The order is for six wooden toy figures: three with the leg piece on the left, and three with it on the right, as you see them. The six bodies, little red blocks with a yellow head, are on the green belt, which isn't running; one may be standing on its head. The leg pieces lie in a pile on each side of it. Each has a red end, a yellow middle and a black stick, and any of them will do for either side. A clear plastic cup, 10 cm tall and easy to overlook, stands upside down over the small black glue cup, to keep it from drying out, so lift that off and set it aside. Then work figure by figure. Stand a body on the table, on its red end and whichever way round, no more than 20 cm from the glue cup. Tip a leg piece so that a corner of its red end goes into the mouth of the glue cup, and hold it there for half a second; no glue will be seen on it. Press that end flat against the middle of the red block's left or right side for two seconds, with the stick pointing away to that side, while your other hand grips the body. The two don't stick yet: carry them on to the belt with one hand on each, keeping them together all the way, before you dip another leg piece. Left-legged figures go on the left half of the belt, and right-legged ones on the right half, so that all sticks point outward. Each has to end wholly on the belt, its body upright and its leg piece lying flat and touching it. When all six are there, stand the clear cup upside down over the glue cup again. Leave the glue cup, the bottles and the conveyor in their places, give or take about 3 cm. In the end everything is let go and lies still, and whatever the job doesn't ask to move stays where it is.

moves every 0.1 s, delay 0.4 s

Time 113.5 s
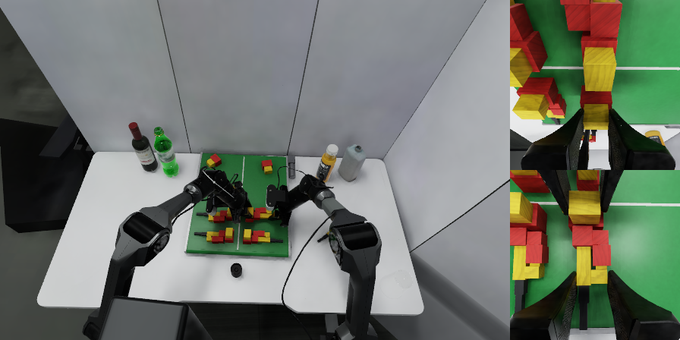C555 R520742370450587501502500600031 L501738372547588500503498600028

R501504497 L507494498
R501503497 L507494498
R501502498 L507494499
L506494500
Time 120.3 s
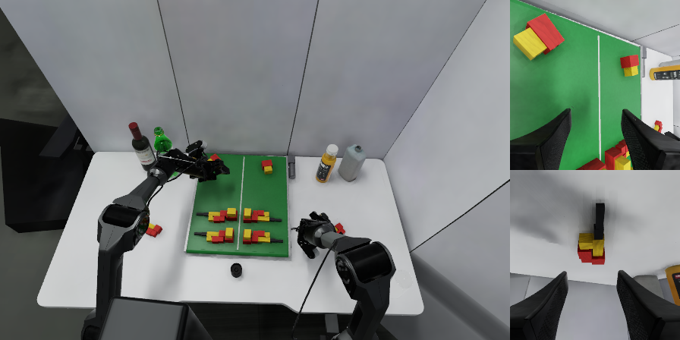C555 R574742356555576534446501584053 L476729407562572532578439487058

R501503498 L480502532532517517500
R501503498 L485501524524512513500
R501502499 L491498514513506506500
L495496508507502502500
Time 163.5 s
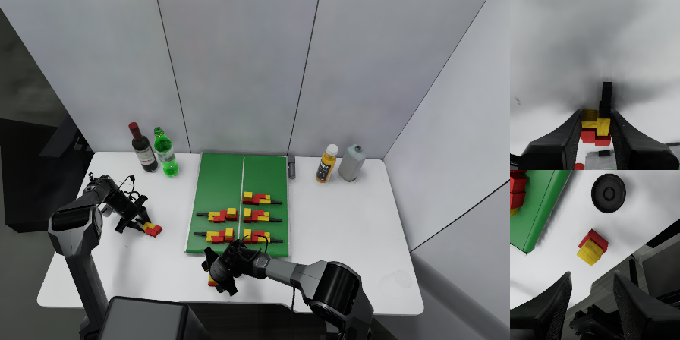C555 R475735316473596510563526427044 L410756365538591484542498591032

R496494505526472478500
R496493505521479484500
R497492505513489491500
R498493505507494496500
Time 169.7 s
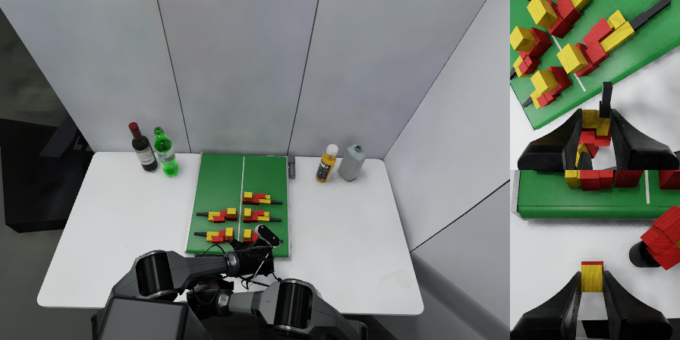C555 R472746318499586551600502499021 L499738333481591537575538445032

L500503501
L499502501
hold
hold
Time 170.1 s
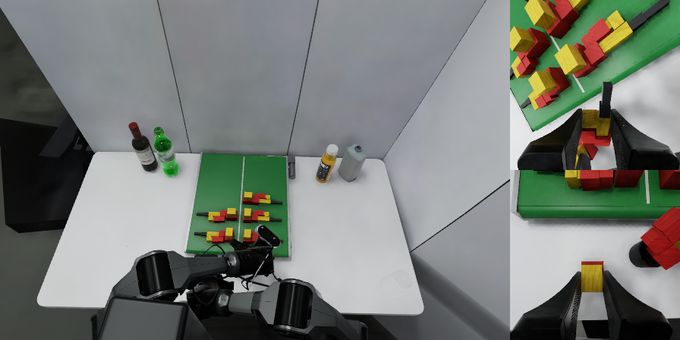C555 R472746318499586551600502499021 L499739333481591537574538445032

hold
hold
hold
L500494501
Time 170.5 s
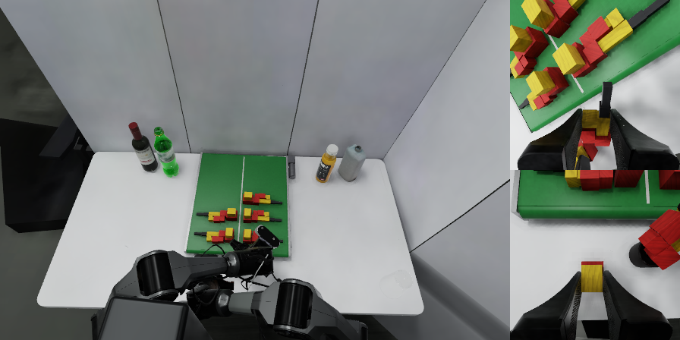C555 R472746318499586551600502499021 L499739333481591536574538445032

L500489501
L491482508498493494490
L483475514495486489490
L466477520491473482490
L454485521487465477490
L447494513485458474490
L446497505485455473490
L448499494486453473490
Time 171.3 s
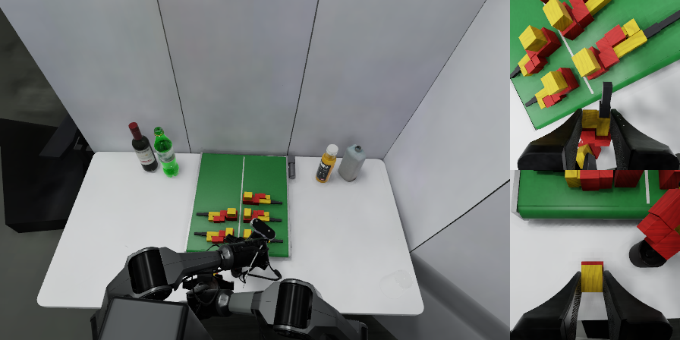C555 R472746318499586551600502499021 L495735337484593533581532451032

L451500487487452474490
L455503481489451475490
L459505477489450476490
L466509474490449478490
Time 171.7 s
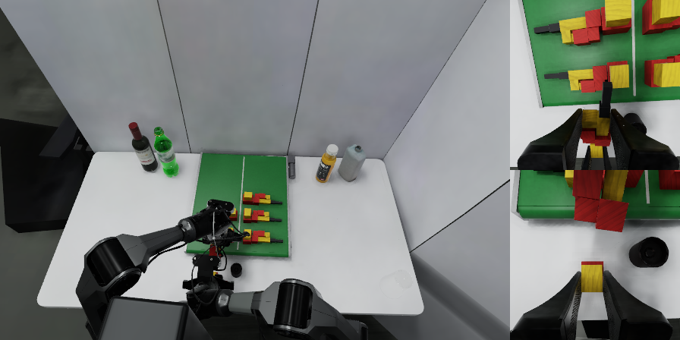C555 R472746318499586551600502499021 L475732343497599513600504493032

L471512472490449479490
L480518471489448481490
L486523471488448483490
L499531473485451487490
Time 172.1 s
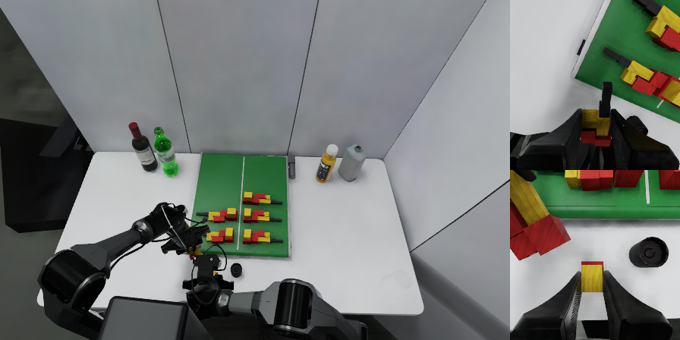C555 R472746318499586551600502499021 L457734337517598503586484548032

L508536475482454490490
L513533482484465494490
L514528487486475497490
L511516494492487499490
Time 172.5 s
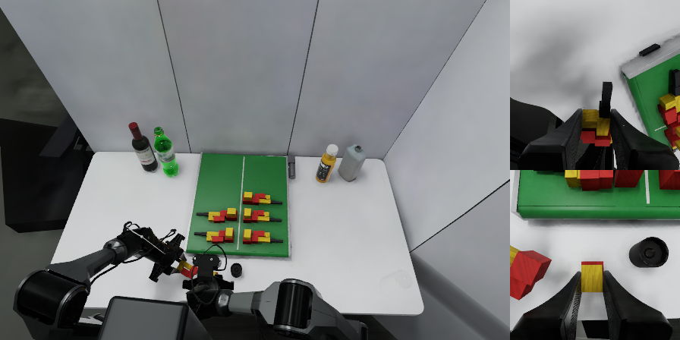C555 R472746318499586551600502499021 L449742326533595503542482589032

L507508497496494499490
L504503498
L503501498
L503501498
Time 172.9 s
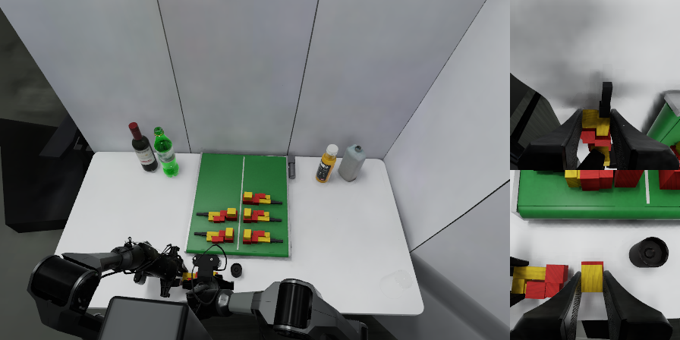C555 R472746318499586551600502499021 L451752320536593501506497600032

L503501498
L502501498
hold
hold
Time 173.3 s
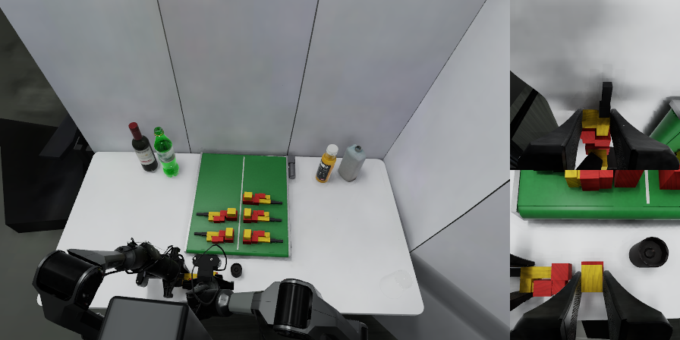C555 R472746318499586551600502499021 L451753320536593501502498600032

hold
hold
L502501500
L504502500
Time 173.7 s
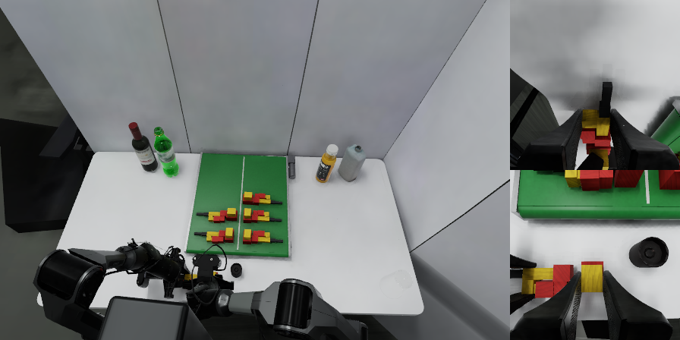C555 R472746319499586551600502499021 L452754320537593500502499600032

L508503501
R499500500 L510503501
R497499499500499501490 L510501503
R496498499 L509499504
R495498499 L506498505
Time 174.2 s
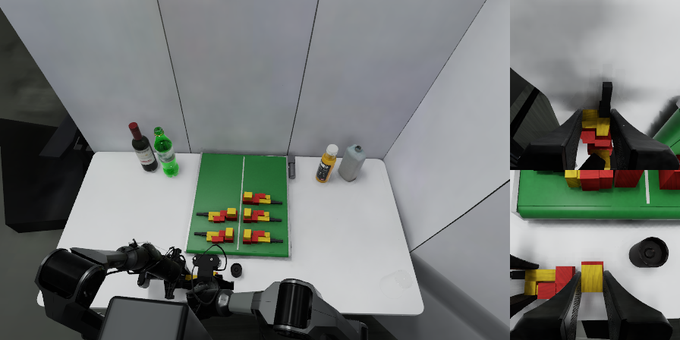C555 R472746319499586551600502499021 L453754319537593499502500600032

R494497499500499502490 L504498506
R495497499 L503498506
R495497499 L503498506
R495497499 L503498506
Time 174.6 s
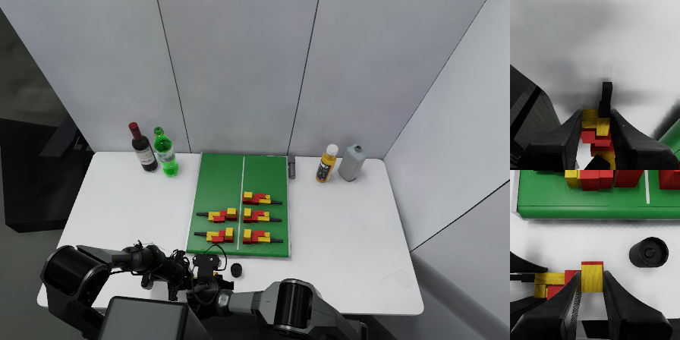C555 R472746319499586551600502499021 L455755318536593499504500600032

R495497499 L503498506
R495497499 L503498506
R495498499 L503498506
R495497498 L503498506
R495497498 L503498506
R495497499 L503498506
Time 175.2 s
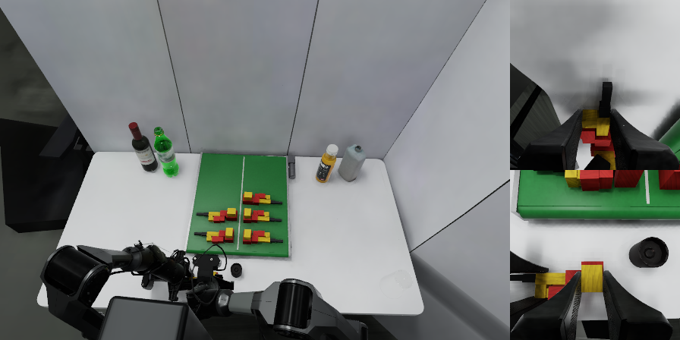C555 R472746319499586551600502499021 L455755318536593499503500600032

R495498499 L503498506
R496498499 L503498506
R496498499 L503498506
R496498500 L503498505
R496498500 L503498505
R496498499 L503498506
R496498499 L503498505
R496498500 L503498506
R496498500 L502498506
R496498500 L502498505
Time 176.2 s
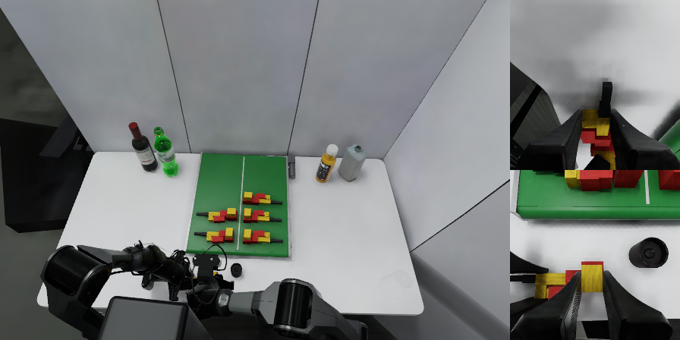C555 R472746319499586551600502498021 L455755318536593499502500600032

R497498500 L503498505
R497498500 L502498505
R497498499 L502498505
R497499499 L502498504
R497499499 L502498504
R497499498 L502498502
R497499497 L501498501
R497499497 L501499501
R497499497 L501499501
R497499497
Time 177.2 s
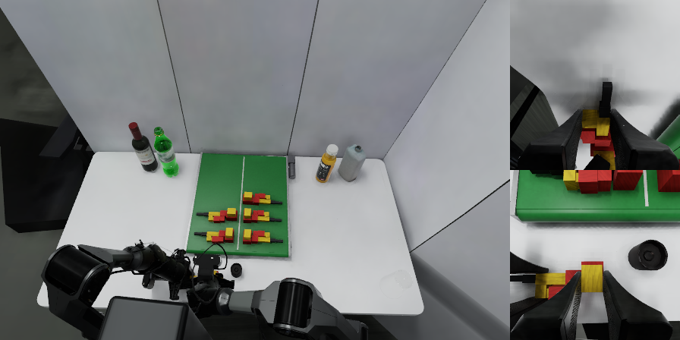C555 R472746319500586551600502498021 L456755319536593500502500600032

R497499497 L500499502
R497499497 L498500504
R497499497 L498500505
R497499497 L499500506
R497499498 L501500503
R498499498 L502499501
R498499498 L502499500
R498499498 L502500499
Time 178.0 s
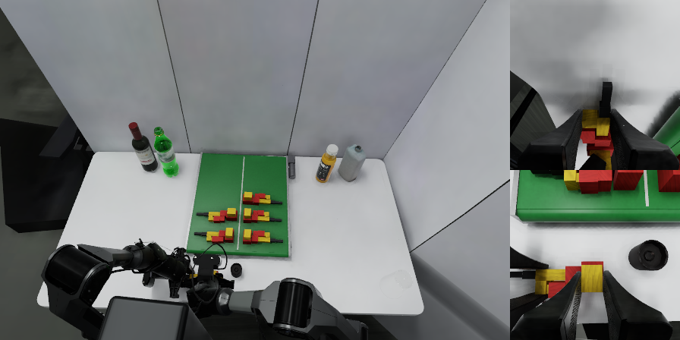C555 R472746319499586551600502498021 L455755320536593501502498600032

R498499498 L502500498
R498499498 L502500498
R498499498 L502500498
R498499498 L502500498
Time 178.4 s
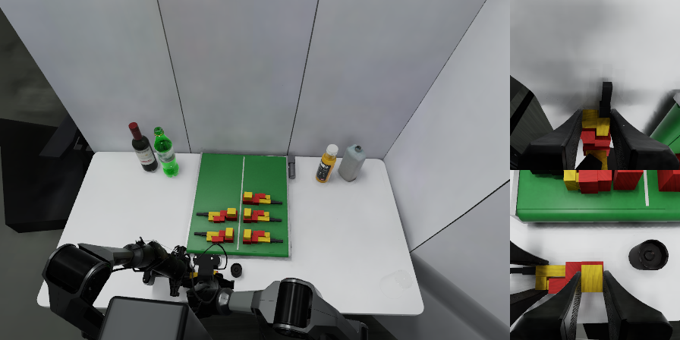C555 R472746319499586551600502498021 L455755322536593501503498600032

R498499498 L502500498
R498499498 L502500498
R498499498 L502500498
R498499498 L502500498
R498499498 L502500498
R498499498 L502500498
R498499498 L502500498
R498499498 L502500498
R498499498 L502500498
R498499498 L502500498
R498499498 L502500498
R498499498 L502500498
R498499498 L502500498
R498499498 L502500498
R498499498 L502500498
R498499498 L502500498
R498499498 L502500498
R498499498 L502500498
R498499498 L502500498
R498499498 L502500498
R498499498 L502500498
R498499498 L502500498
R498499498 L502500498
R498499498 L502500498
R498496499 L502496498
R498492499 L502493498
R498484500 L503485498499500498490
R499476502501499501490 L503477498
R500467502 L503468498
R500462503 L502463497
R500460502 L501461496
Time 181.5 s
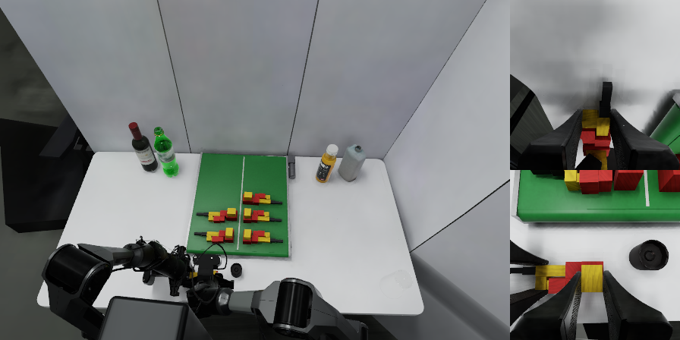C555 R472746320499586551600502498021 L455754322535594501502498600032

R499460502500500501490 L501461496
R500462505 L501463499
R500464507 L501465501498499500490
R501470515500499501490 L502471509
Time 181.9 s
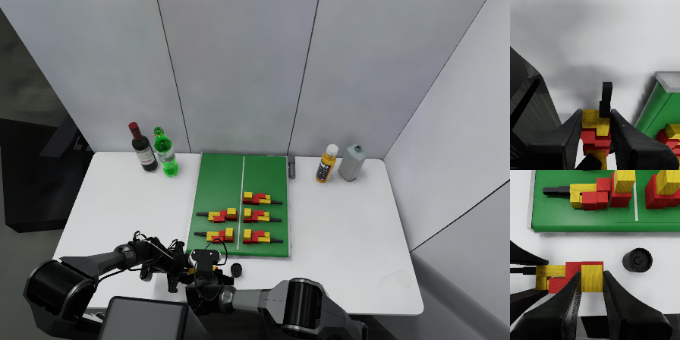C555 R472736320499585553600502498021 L456745322537593502502497600032

R502475522500498501490 L503476515
R503483529 L505484523499498499490
R504490534499497501490 L507491528499497499490
R505496537499497501490 L508497531499497499490
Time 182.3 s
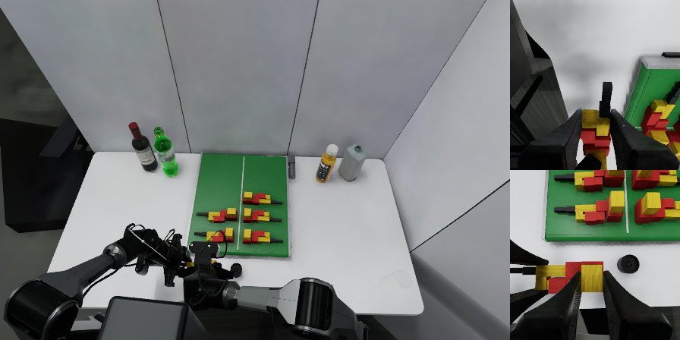C555 R472725322499585553600502498021 L456733324536593501502498600032

R504498538499497501490 L507499532499497498490
R504499538499497501490 L507500532499497498490
R503500537499497501490 L506501532498498499490
R503502537499497501490 L507502531498498499490
